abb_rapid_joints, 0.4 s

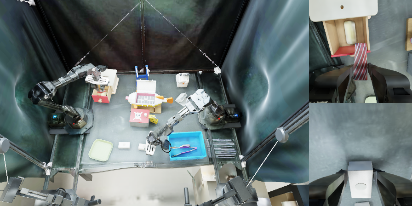R joints 27 30 -1 -9 50 -135, -206 -4 13, 3 20 -98, -98 20 1, 36. L joints 43 -24 35 -1 77 -32, 148 299 172, 0 -5 -100, -26 -96 5, 25. Camera -690 -14 1340, 53 -3 -85, -4 -100 1
T_ROB_R: MoveAbsJ [27.0,30.1,-0.8,-9.2,49.9,-135.2], vmax, fine, tool0;
T_ROB_R: g_MoveTo 35.8;
T_ROB_L: MoveAbsJ [42.8,-24.3,34.7,-1.5,77.1,-32.1], vmax, fine, tool0;
T_ROB_L: g_MoveTo 24.6;

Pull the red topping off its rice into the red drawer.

T_ROB_R: MoveAbsJ [27.2,30.4,-1.0,-9.1,50.4,-135.7], vmax, fine, tool0;
T_ROB_R: g_MoveTo 23.6;
T_ROB_L: MoveAbsJ [51.7,-16.4,34.9,-0.7,73.3,-30.6], vmax, fine, tool0;
T_ROB_L: g_MoveTo 13.9;
